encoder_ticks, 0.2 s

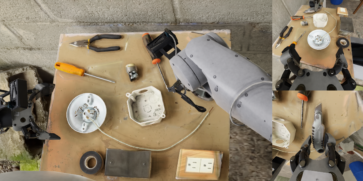R joints -39 -58 17 -82 -37 8 62, 423 -116 28, 18 16 -97, 67 -75 0, 43. L joints 85 -46 -65 -77 95 -51 34, 313 202 74, 23 -88 -41, -97 -26 1, 121. Camera 106 -192 956, 29 22 -93, 9 -98 -20
1607,1388,2246,1116,1625,2143,2757,43,3015,1528,1313,1171,3132,1464,2432,121

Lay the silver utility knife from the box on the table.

1603,1381,2243,1131,1621,2138,2746,37,2982,1544,1370,1195,3134,1488,2467,121
